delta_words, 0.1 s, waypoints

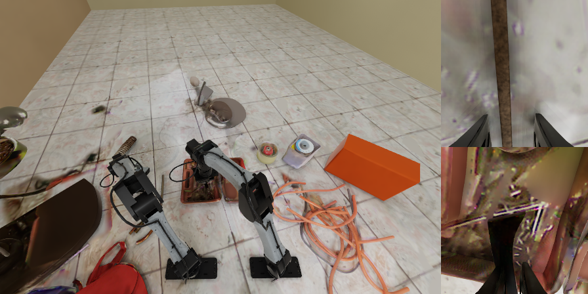R -51 736 400, -3 100 4, 94 2 33, 14. L -380 828 386, 1 100 0, 100 -1 -6, 34. Camera 841, 2 77 64, 100 -3 0

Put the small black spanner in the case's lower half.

R left 4 down 50 near 5 tipnear 2 cw 3 tipright 1 close 14 L left 1 down 3 near 2 tipnear 1 close 1
